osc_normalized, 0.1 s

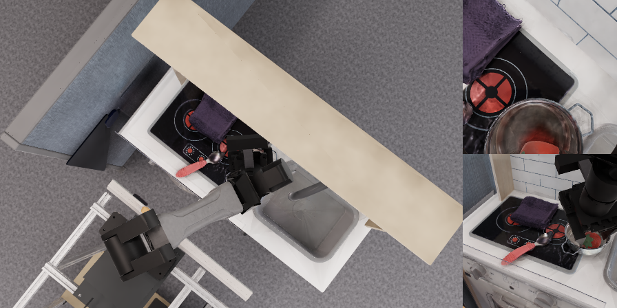R 322 -127 26, 41 22 -89, 65 -75 12, 53. Camera 255 -117 1251, 6 5 -100, 61 -80 -1

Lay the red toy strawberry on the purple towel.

[0.000, 0.000, 0.000, 0.000, 0.000, 0.000, -0.43]
